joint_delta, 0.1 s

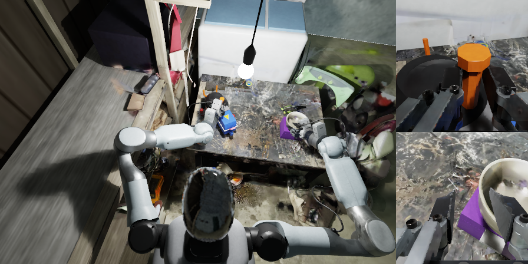R joints -113 -1 86 95 71 -33 -21, 589 -452 160, 77 25 -59, 39 -91 12, 35. L joints 134 72 -92 -90 -115 -13 -41, 723 -85 196, 90 -35 -26, -36 -93 0, 19. Camera -97 19 1188, 52 2 -85, 3 -100 -1

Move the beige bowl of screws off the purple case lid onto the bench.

R521519518513482443513499 L501499499497498508498530
